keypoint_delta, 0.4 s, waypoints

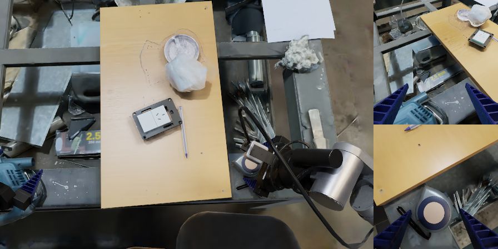R 173 921 151, -47 85 23, 42 -1 91, 89. L -374 781 130, 34 59 73, 90 1 -43, 103. Camera 928, 0 96 27, 100 0 0

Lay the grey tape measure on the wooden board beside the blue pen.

R500503500498497503495501493
